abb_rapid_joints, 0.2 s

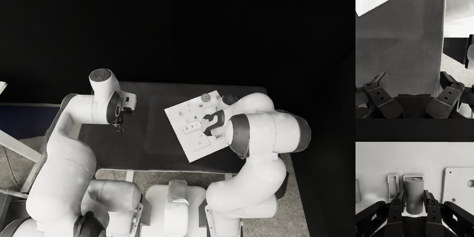R joints -6 9 7 -153 -3 162 113, 419 -238 59, 1 0 -100, -43 90 0, 30. L joints 0 -41 -1 -154 -1 113 45, 329 243 318, 1 0 -100, -100 0 -1, 85. Camera -122 -15 1177, 48 1 -88, 3 -100 1
T_ROB_R: MoveAbsJ [-6.1,9.0,7.0,-152.9,-3.0,162.0,113.4], vmax, fine, tool0;
T_ROB_R: g_MoveTo 29.9;
T_ROB_L: MoveAbsJ [-0.4,-41.5,-0.7,-154.2,-0.7,113.4,44.6], vmax, fine, tool0;
T_ROB_L: g_MoveTo 85.0;

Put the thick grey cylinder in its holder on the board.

T_ROB_R: MoveAbsJ [-6.0,9.3,6.8,-152.4,-3.2,161.9,113.4], vmax, fine, tool0;
T_ROB_R: g_MoveTo 0.0;
